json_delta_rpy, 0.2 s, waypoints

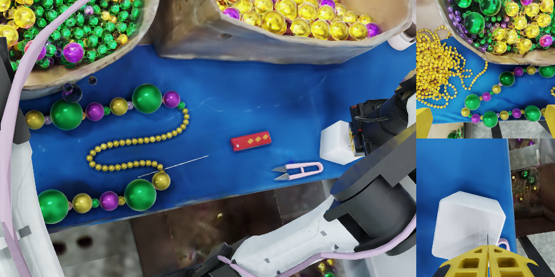R 171 -479 83, -4 -21 -98, -99 14 1, 0. L 271 195 306, 45 0 -89, 1 -100 1, 94. Camera 24 202 865, 22 -44 -87, -25 -89 39

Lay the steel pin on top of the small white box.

{"right": {"position": {"x": 1.8, "y": -7.6, "z": -2.8}, "rotation": {"roll": -0.6, "pitch": -0.2, "yaw": 0.3}}, "left": {"position": {"x": 0.0, "y": 0.0, "z": 0.1}}}
